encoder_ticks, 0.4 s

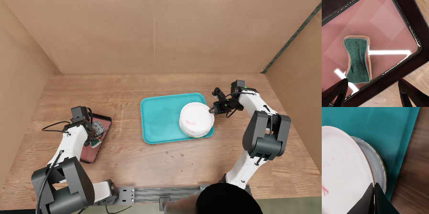R joints -13 115 83 -54 -29 -29, 399 -260 89, 17 45 -88, 33 -87 -38, 3. L joints 19 85 49 -37 -4 -21, 279 363 85, 25 16 -95, 66 -75 4, 70. Camera -1 37 847, 50 -2 -87, -3 -100 1
1902,3356,2997,1429,1721,1723,3,2269,3010,2602,1628,1999,1806,70

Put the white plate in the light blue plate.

1902,3355,2997,1429,1721,1723,0,2298,3023,2587,1668,1973,1826,70
